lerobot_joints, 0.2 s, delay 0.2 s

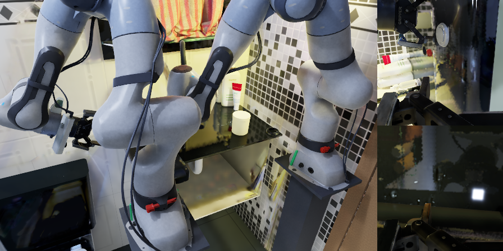R joints 85 23 -26 -137 15 166 -43, 304 133 209, 16 7 -99, -99 -2 -16, 88. L joints -6 25 46 -133 -55 87 78, 360 372 297, 0 -88 -47, 0 47 -88, 88. Camera -545 455 836, 78 -37 -51, -42 -91 0
{"right_j1.pos": 85.5, "right_j2.pos": 23.0, "right_j3.pos": -25.6, "right_j4.pos": -137.3, "right_j5.pos": 14.9, "right_j6.pos": 166.1, "right_j7.pos": -43.4, "right_grip.pos": 100, "left_j1.pos": -6.3, "left_j2.pos": 25.2, "left_j3.pos": 46.3, "left_j4.pos": -133.5, "left_j5.pos": -55.3, "left_j6.pos": 87.0, "left_j7.pos": 77.5, "left_grip.pos": 100}

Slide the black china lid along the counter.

{"right_j1.pos": 88.2, "right_j2.pos": 24.0, "right_j3.pos": -27.9, "right_j4.pos": -135.8, "right_j5.pos": 12.6, "right_j6.pos": 164.2, "right_j7.pos": -40.4, "right_grip.pos": 100, "left_j1.pos": -6.3, "left_j2.pos": 25.2, "left_j3.pos": 46.3, "left_j4.pos": -133.5, "left_j5.pos": -55.3, "left_j6.pos": 87.0, "left_j7.pos": 77.5, "left_grip.pos": 100}
